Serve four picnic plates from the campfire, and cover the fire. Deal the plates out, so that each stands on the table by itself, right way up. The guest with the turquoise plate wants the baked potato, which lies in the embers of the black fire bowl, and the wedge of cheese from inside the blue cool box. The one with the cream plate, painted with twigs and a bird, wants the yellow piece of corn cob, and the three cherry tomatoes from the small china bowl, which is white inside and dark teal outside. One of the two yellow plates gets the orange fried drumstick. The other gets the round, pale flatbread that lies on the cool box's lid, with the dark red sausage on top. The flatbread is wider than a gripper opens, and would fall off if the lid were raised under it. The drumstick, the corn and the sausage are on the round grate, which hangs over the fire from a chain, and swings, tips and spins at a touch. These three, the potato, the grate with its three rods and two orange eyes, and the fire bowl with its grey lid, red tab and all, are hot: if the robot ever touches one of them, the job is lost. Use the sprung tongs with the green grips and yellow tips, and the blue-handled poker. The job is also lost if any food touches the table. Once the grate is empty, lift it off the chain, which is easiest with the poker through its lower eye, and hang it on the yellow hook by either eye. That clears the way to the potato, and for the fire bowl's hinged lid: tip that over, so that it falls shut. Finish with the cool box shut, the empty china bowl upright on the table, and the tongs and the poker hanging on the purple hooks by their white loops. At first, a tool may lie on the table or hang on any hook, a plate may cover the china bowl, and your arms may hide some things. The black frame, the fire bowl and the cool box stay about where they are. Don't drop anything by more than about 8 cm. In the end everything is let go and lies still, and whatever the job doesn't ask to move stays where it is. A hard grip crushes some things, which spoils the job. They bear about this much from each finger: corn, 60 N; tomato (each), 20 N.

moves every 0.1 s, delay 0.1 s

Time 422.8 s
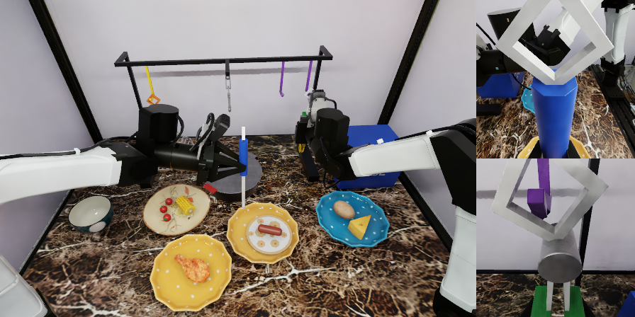C540 R549608425497510599600501503031 L501597360598521501501501400018

R497505504
R497507506
R497507507
R497506508
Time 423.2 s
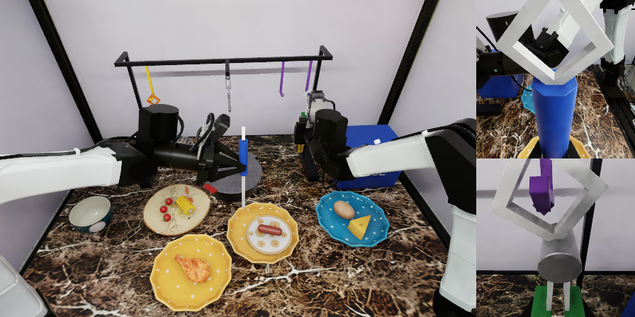C540 R548609426497509600600501503031 L501597360598521501501501400018

R497504505
R498503506
R500504507
R500503507
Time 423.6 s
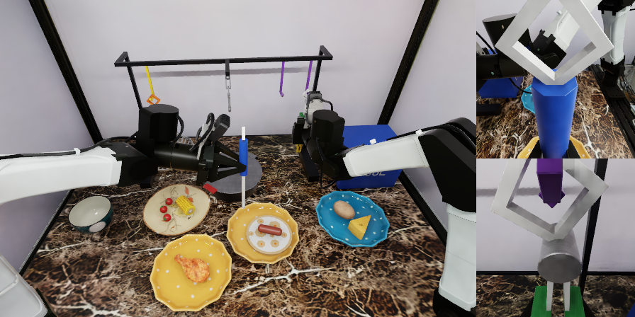C540 R548610427497509600600502503031 L501597360598521501501501400018

R500504505
R499504502
R499503500
R499503500
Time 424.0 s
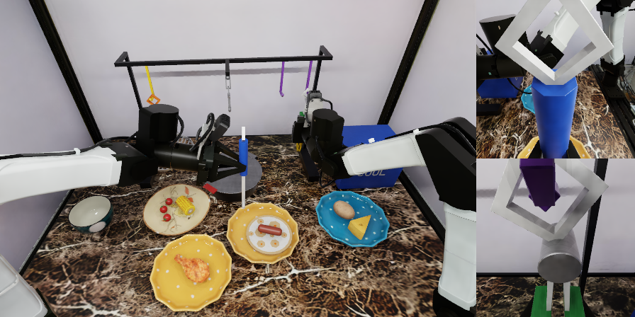C540 R548610429497509600600502503031 L501597360598521501501501400018

R499503500
R499503500
R499503500
hold
hold
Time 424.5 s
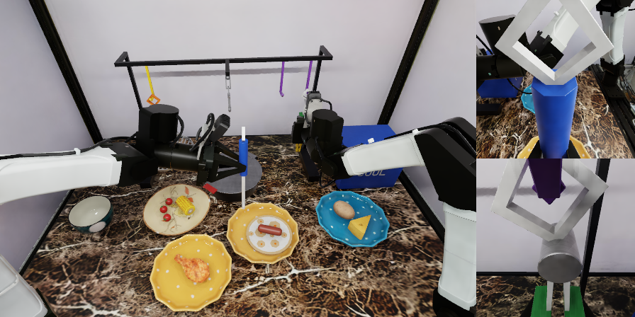C540 R548611429497509600600501503031 L501597360598521501501501400018

hold
hold
R500499500500500500540
R500499500500500500540
R500499500500500500530
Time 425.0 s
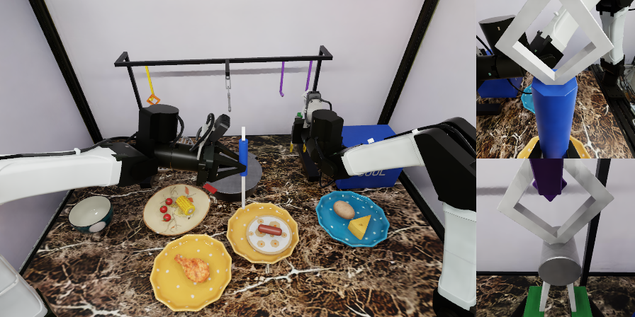C540 R547611429496509600600501503056 L501597360598521501501501400018

hold
hold
hold
hold
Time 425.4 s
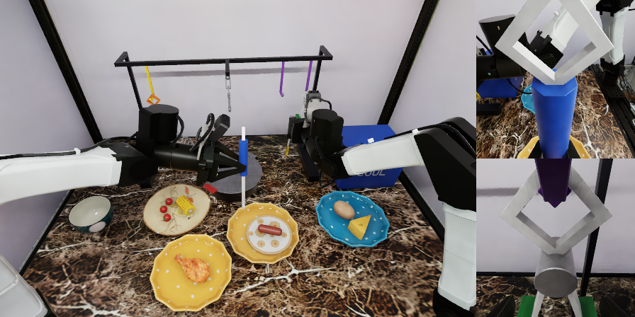C540 R547611429496509600600502504072 L501597360598521501501501400018

hold
R501500494
R501500489
R501500483
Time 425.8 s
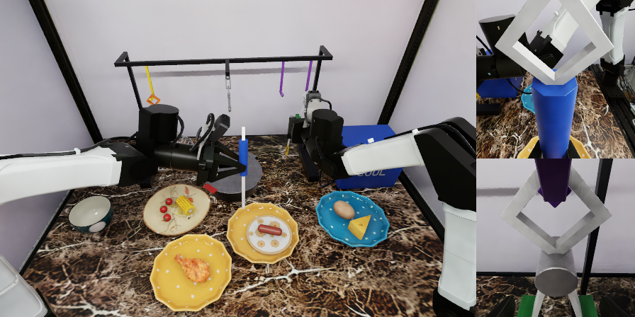C540 R547611429496509600600502504072 L501597360598521501501501400018

R503500477
R504499471
R502495470
R502493472
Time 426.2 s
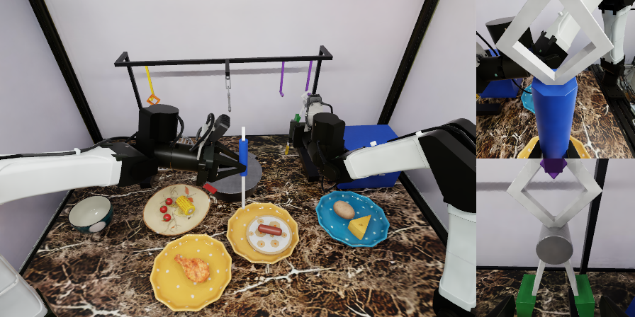C540 R548612425496511599600501504072 L501597360598521501501501400018

R503494476
R504497480
R504499482
R504500483
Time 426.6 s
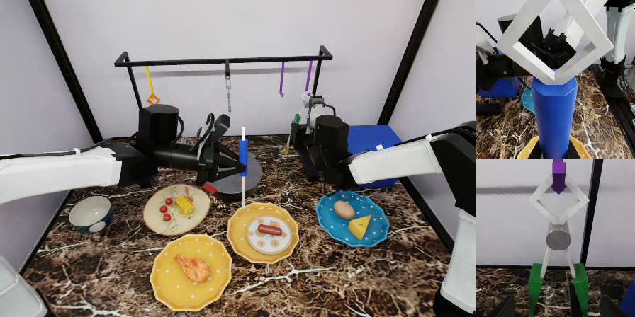C540 R547610420496509599600501504072 L501597360598521501501501400018

R504500482
R504500481
R504499482
R503499485
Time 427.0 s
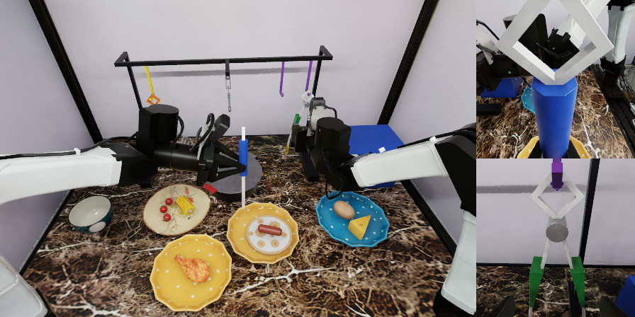C540 R548610418496509599600501504072 L501597360598521501501501400018

R503499488
R503501490
R503501490
R503502490
R503502490
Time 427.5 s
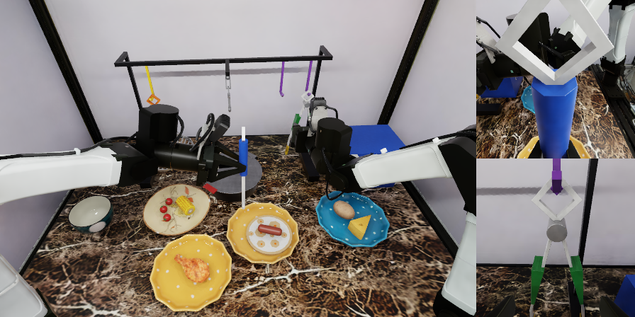C540 R548609417496509600600501504072 L501597360598521501501501400018

R503501492
R502499495
R501499498
hold
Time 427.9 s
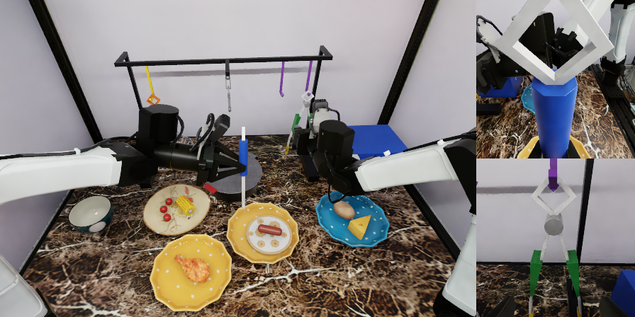C540 R548609414497509600600501503072 L501597360598521501501501400018

hold
R500502500
hold
R491500495499491499500
R481498489499482498500
R473494476499470498496
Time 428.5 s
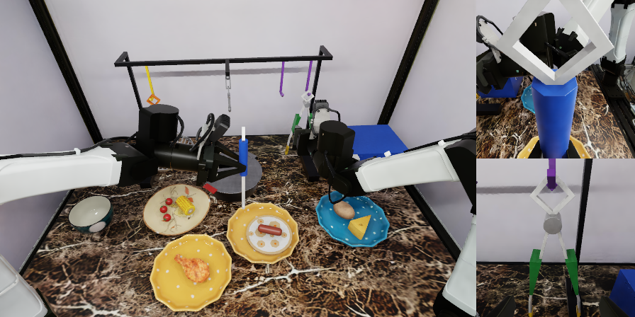C540 R548610414495509599600501505072 L501597360598521501501501400018

R468489466499462498500
R467487457499457497495
R466487452499455496495
R466490448498454495495
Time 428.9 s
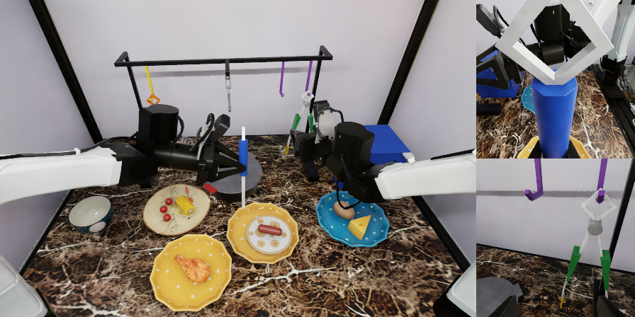C540 R541604403464507593593503536067 L501597360598521501501501400018

R465494445497454495494
R465495442497454494492
R467496440497454495494
R469496439497454495493
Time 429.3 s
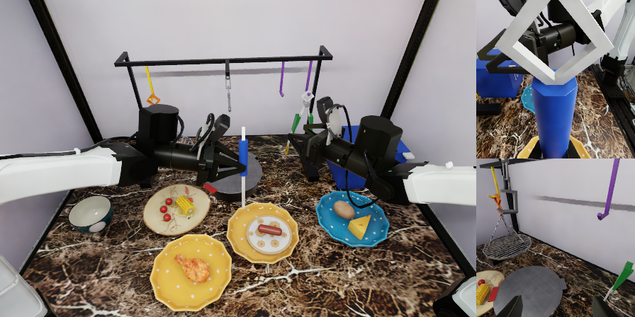C540 R533596388431505572572502569059 L501597360598521501501501400018

R471495439498454495495
R473493441498454495495
R476487443499454496500
R479479451501458498495
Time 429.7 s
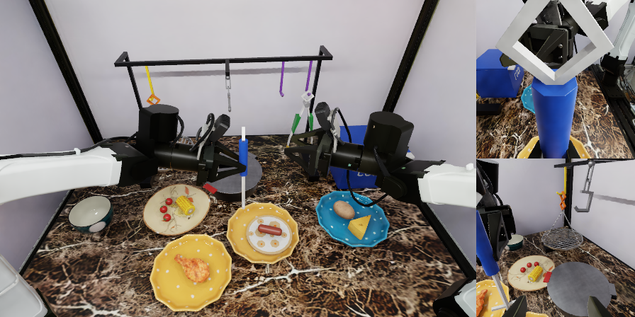C540 R525594372408508539539502592052 L501597360598521501501501400018

R482475458503461500495
R479482472502471500500
R475489484501479499500
R472499494499488498500
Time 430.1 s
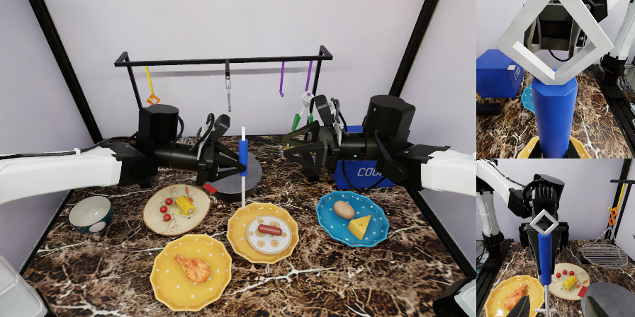C540 R520585361400505508508498600047 L501597360598521501501501400018

R469503496498491498500
R478503499498495498500
R487502504499497498500
R494499506
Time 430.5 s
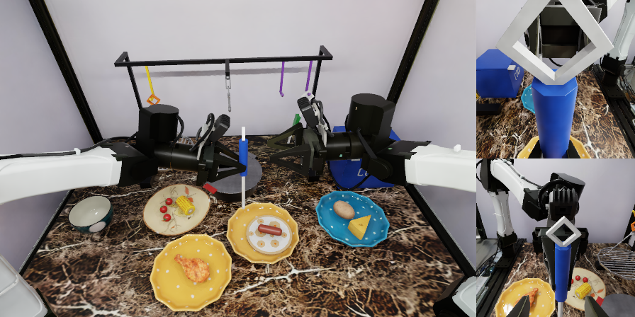C540 R513586358400506499499499600047 L501597360598521501501501400018

R496498507
R496499507
R497501506
R497501506
